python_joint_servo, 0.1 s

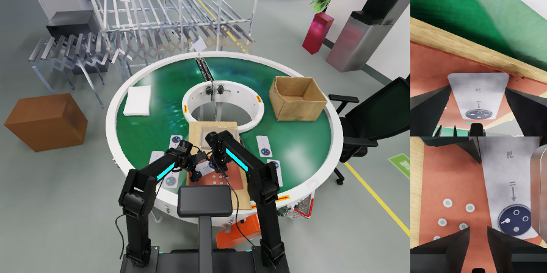R joints 29 123 106 -73 1 101, 371 -60 97, -1 -1 -100, 96 28 -1, 23. L joints -21 110 75 -33 20 39, 380 46 71, 21 -42 -88, 90 44 0, 74. Camera -104 27 922, 64 -2 -76, -1 -100 2
right.servo_j([0.502, 2.152, 1.853, -1.267, 0.021, 1.768])
right.gripper.move(0.023)
left.servo_j([-0.367, 1.921, 1.304, -0.580, 0.344, 0.676])
left.gripper.move(0.074)

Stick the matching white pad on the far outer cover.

right.servo_j([0.538, 2.125, 1.798, -1.232, 0.016, 1.822])
right.gripper.move(0.024)
left.servo_j([-0.369, 1.925, 1.302, -0.550, 0.353, 0.680])
left.gripper.move(0.058)
